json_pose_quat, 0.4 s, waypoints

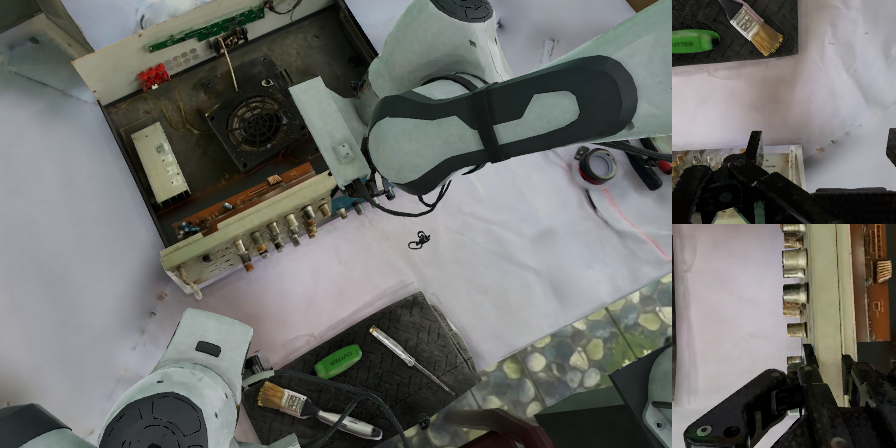R 471 -37 129, -2 40 -91, 100 2 -1, 18. L 282 216 201, 21 1 -98, -2 100 0, 88. Camera 168 108 974, 28 -14 -95, -43 -90 0
{"right": {"position": [0.471, -0.037, 0.129], "rotation": [0.151, -0.685, -0.698, -0.141], "gripper": 0.018}, "left": {"position": [0.282, 0.216, 0.201], "rotation": [0.103, -0.010, 0.995, 0.002], "gripper": 0.088}}

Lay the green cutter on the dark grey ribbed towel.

{"right": {"position": [0.470, -0.037, 0.129], "rotation": [0.150, -0.684, -0.700, -0.143], "gripper": 0.006}}
